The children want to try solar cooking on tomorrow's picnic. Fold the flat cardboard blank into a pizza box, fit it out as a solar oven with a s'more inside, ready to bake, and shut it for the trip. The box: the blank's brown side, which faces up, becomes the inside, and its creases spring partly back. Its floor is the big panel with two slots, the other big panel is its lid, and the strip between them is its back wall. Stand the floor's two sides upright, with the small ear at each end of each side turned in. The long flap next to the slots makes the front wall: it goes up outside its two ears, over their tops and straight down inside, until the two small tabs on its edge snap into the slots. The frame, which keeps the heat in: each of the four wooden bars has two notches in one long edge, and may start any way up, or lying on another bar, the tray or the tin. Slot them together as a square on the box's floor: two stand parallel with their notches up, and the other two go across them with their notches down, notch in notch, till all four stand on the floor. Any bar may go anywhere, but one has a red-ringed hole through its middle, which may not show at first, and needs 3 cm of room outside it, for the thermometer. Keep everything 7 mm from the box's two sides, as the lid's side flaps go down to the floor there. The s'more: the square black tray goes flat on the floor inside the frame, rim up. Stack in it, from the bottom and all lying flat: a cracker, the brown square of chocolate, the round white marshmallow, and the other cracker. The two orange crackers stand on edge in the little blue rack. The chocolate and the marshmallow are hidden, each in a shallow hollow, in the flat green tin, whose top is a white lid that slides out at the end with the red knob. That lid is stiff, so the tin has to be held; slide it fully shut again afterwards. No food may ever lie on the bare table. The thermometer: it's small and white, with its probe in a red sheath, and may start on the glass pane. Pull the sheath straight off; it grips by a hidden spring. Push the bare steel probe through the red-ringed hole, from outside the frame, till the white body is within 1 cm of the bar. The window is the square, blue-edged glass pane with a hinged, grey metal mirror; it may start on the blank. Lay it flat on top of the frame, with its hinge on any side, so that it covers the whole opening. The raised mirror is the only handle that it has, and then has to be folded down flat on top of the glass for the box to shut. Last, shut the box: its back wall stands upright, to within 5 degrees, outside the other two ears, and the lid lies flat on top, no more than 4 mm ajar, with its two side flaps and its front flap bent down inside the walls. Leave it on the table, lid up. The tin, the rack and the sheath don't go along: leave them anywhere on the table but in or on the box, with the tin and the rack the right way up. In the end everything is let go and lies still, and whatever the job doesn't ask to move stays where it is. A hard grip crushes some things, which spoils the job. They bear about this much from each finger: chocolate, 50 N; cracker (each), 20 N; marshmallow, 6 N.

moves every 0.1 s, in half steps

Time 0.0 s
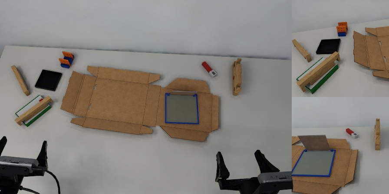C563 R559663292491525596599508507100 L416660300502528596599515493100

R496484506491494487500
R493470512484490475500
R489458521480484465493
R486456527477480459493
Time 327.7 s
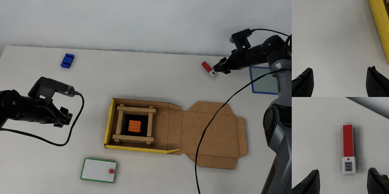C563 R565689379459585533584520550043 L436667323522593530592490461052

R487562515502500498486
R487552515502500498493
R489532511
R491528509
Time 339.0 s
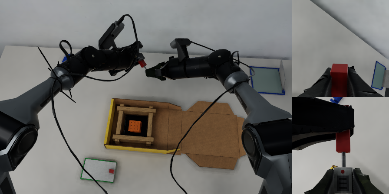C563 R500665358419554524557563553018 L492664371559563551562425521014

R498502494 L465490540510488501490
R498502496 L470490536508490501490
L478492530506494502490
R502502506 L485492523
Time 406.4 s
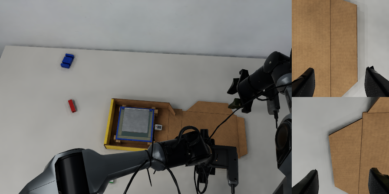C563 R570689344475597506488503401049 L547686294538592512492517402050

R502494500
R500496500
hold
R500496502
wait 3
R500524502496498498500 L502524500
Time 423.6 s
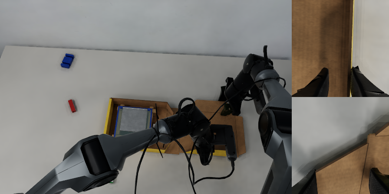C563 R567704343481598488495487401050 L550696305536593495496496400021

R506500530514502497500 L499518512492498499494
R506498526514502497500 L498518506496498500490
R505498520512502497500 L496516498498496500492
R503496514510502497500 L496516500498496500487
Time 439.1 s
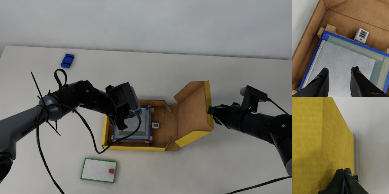C563 R542663323453570554583556499000 L486680331552584517535497406022

R464476508501506492500 L447478514500484502500
R462480508502506494500 L446478508500484502500
R452480507501506492500 L436480504498482502500
R439476510501506490500 L424482503498480504500
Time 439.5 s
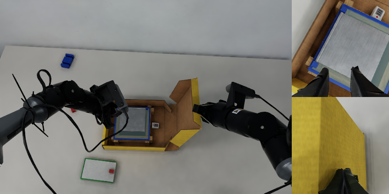C563 R533660323457573553585552498000 L474680332547586520543497410022

R459480511502506494500 L446482506500484502500
R459486511502506494500 L446482502500484502500
R449492511501504492500 L438484496500480502500
R435494512499504490500 L424486495498478504500
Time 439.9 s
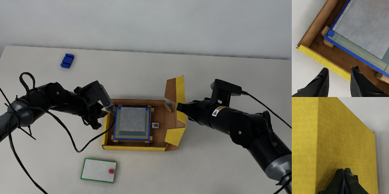C563 R524657323461575553588547498000 L462680331541588523552498414022

R455500513499504492500 L446484498500482502500
R455508513496502496500 L445484494500482504500
R445514512492500499500 L439486490498480504500
R431520511490498499500 L427488485498478506500
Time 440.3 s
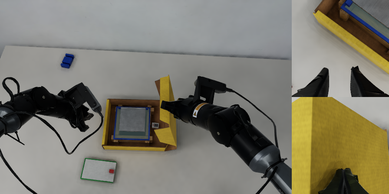C563 R517657324463577552589545497000 L453681330536590525558499419022

R450518507492500499500 L447488491500482504500
R450528507490498499500 L476484498502490500500
R442540506488498499500 L496482502502494498500
R440542506488498499500 L502480506502496496500
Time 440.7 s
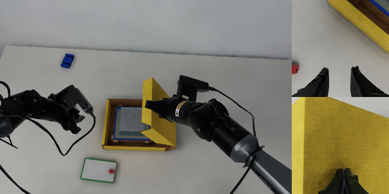C563 R506661325462580547590544497000 L445681328531591526563500423022

R442548506488498495500 L504482506502496496500
R442548508489498493500 L504482506
R446550508489498489500 L505482508
R452550505489498487500 L505486508
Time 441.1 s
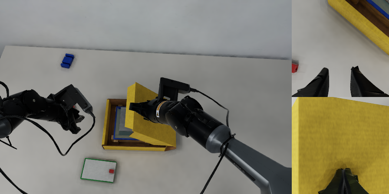C563 R497667326463583542591542497000 L445680327532591526564499423022

R458550505491498485500 L503490508
R462550504491500483500 L502494504
R466552504493500482500 L502496502
R468556502491500483500
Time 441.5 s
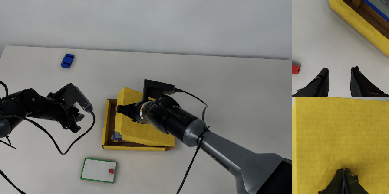C563 R490674326469587538594534497000 L446679328532591527565500424022

R472560502491500487500
R472562502491500489500
R484546501493502492500
R486542501494502494500
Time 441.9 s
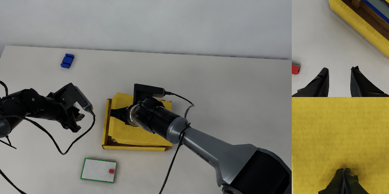C563 R485681326474590534596529497000 L446679328532591527565500424022

R488540503494500496500
R486542503494500496500
R490532503
R490528501494500498500
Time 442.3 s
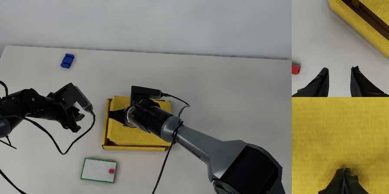C563 R483686326476592532596527496000 L446679328532591527565500424022

R490526503494500500500
R490528503494500500500
R492528503494500500500
R494528502494500500500
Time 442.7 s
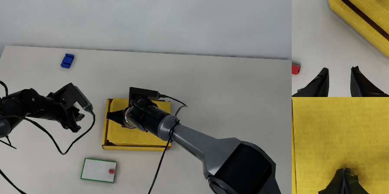C563 R482689326475592529596527496000 L446679328532591527565500424022

R494528504494500500500
R494522504
R496516506
R498512506
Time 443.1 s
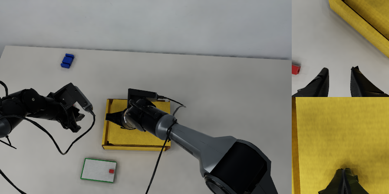C563 R481691325475593527596527497000 L446679328532591527565500424022

R498510506
R498510506
R498510506
R500508504
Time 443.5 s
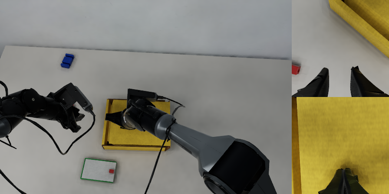C563 R481692325475593527596527496000 L446679328532591527565500424022

R500504504
R502502504
hold
hold
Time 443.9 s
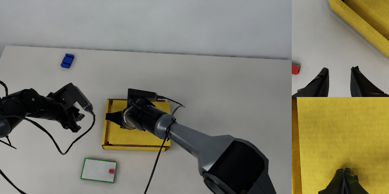C563 R481692326475593527596527496000 L446679328532591527565500424022

hold
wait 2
R526484498 L510500501498490496508
R552468499 L520500501494480494508
R570456497 L526498500489474493500
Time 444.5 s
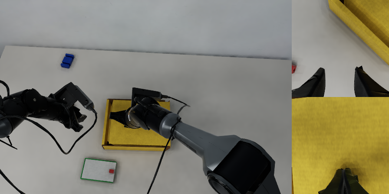C563 R485690326475593527596527495000 L447679328533591526570496429029

R580462497 L530498500489472493508
R586478492 L528500502489472493508
R590492490 L526504502490472495500
R562494494 L518504505494480496500
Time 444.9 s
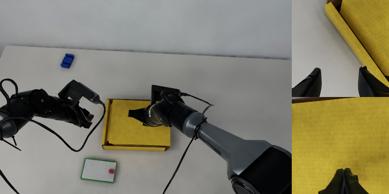C563 R499688326476594526596526494000 L452678327533591526580488441037

R558492496502496500500 L518506505494480496508
R566490498 L520508505492478497508
R580492499 L526508506492474495500
R558492498 L518508507494482496500
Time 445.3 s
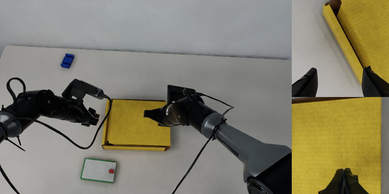C563 R511688326476594525596526495000 L455678327533591526586482453044

R558494498 L520506507494480496508
R566496498 L522506507492478497508
R576500497 L526506506490474495500
R548522497 L532506506488468493509
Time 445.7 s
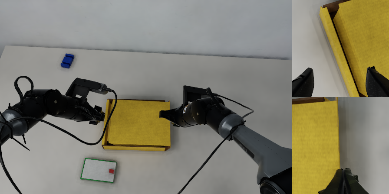C563 R522689326475594525596527495000 L459677328532591525591477466054

R516540497 L538506505487462491509
R490544501 L542508503485458491512
R480544499 L542508505485456491508
R482528495 L534534506488466493506
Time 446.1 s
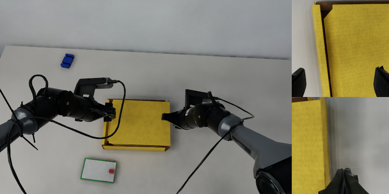C563 R522695326475593527596528495000 L465678327532592525595470491068

R486514493 L525552508494478496500
R491506493 L514550507498490498500
R493504492 L506552502
R495504492 L504550498
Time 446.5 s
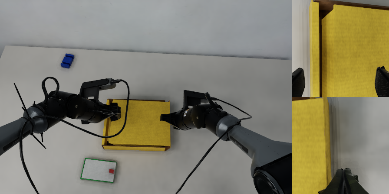C563 R521696327474593527596528496000 L467683328532591525595468499070

R495504492 L502550498
R496504494 L502544498
R498502496 L500540496
L500532496
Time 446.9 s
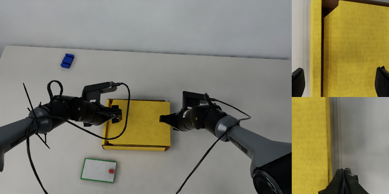C563 R521696326474593526596528496000 L468689329532591526594467501070

L504528496
L508526495
L512528493
L510526495
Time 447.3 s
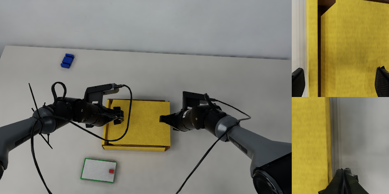C563 R521696326474593526596528496000 L469691329532591525594467499070

L506522496
L502518496
L500516496
L500514496
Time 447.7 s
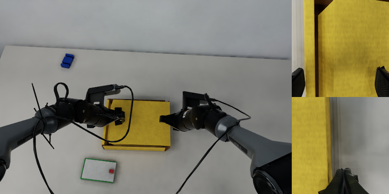C563 R521696326474593526596528496000 L470692328532591525594467499070

L500514496
L500512496
L498508496
L498504498
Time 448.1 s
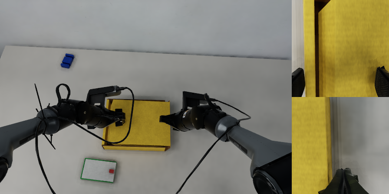C563 R521696326474593526596528496000 L470693328531592525595468499070

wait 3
R494500500 L502500500
R488500501 L506500500
R484500501 L508500499
R482498503 L510500501
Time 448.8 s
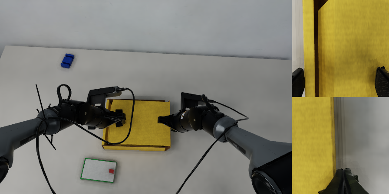C563 R519697325474593525596528495000 L470694328531592525595468499070

R480496507 L512498501
R480496507 L514498501
R478496507 L516496503
R478496507 L520494503
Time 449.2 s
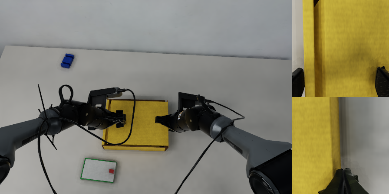C563 R518697325475593526596527495000 L470695327530592525595470499070

R474494506 L522492503
R470494506 L524492504
R470494506 L526492504
R468494506 L530490504
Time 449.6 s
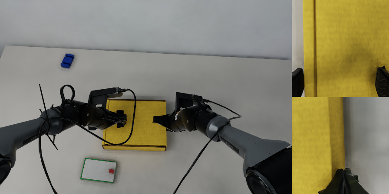C563 R516697325476594525596526495000 L470695327529592525595470500071

R470492504 L528490502
R472492504 L526490502
R472492504504496504500 L526490502
R472492504504496504500 L526490502
R472492506504496504500 L526490502
R472492504504496504500 L526490502
R472492504504496504500 L526490502
R472492504504496504500 L526490502
R478492505504496504500 L524494502
R484492505504496504500 L522498503
R488492505504496504500 L520502503
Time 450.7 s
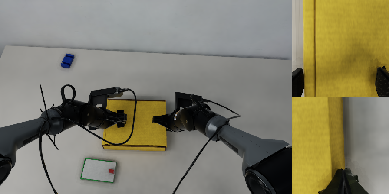C563 R516697325477594525597525495000 L470695327529593525595470500071

R488492505504496504500 L516506503
R488492505 L512510503
R488492505 L512510503
R488492505 L512510503
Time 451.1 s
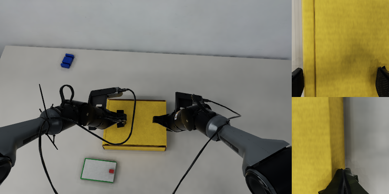C563 R516697325476594525597526495000 L470695328530592525595469499071

R486492505 L512510503
R486492505 L512508503
R488492505 L512508501
R488492505 L512508501
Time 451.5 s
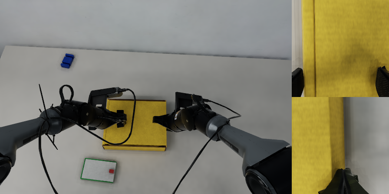C563 R516697325476594525597526495000 L470695328530592525595469499071

R488492505 L512508503
R488492505 L512508503
R488492505 L512508501
R488492505 L508496501
R488492505 L502484502
R508490503502498502514 L488476503
R530488504502498502506 L476468502
R544458503502500502517 L458436501
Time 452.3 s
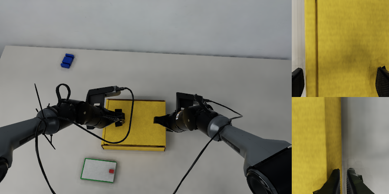C563 R517697325475594524596526496007 L469693328530592525595469499071

R548430503504500502514 L446412500
R554414498502500500528 L438398498
R554410494500498498521 L438390500
R544424497498498498529 L458420503
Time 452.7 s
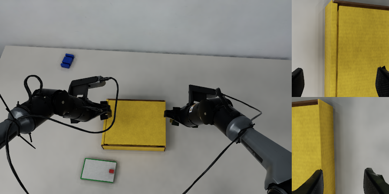C563 R523686325474593527596528496039 L460680328531592524595468500071

R534444498498498498521 L478452501
R528462498500498496510 L492478501
R524470496 L496484500
R520472499 L498484502
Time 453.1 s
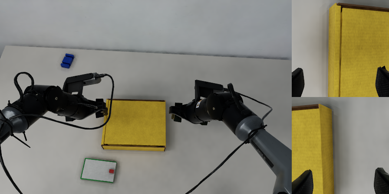C563 R527679325473593526596529496059 L458676328531592524595468500071

R520472501 L498484504
R520474501 L498486504
R522474501 L498490502
R520478501 L498496502
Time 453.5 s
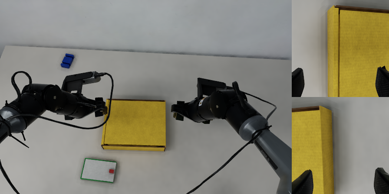C563 R528676325473593526596529496059 L458674328531592525595468499071

R518482501
R514486501
R514488501
R514490501
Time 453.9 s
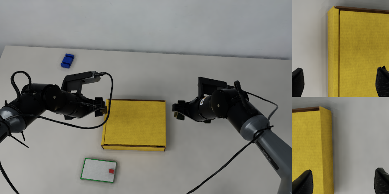C563 R528675325473593526596529496059 L457674328531592525595468499071

R514490501
R510492499
R506494500
R504498500
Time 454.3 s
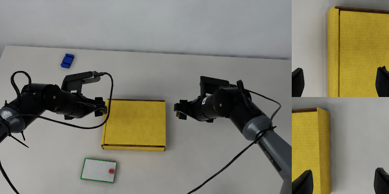C563 R530674325474593526596527497059 L457674328531592525595468499071

hold
hold
hold
hold
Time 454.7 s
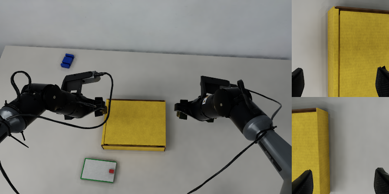C563 R530674325474593526596527497059 L457674328531592525595468499071

hold
hold
hold
hold
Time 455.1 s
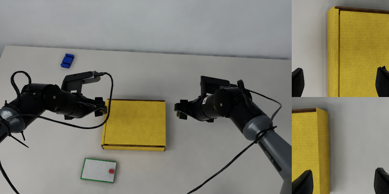C563 R530674325474593526596527497059 L457674328531592525595468499071

hold
hold
hold
hold
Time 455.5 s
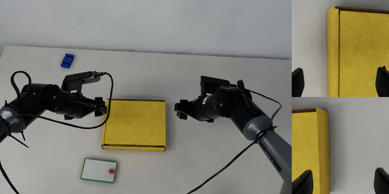C563 R530674325474593526596527497059 L457674328531592525595468499071

done
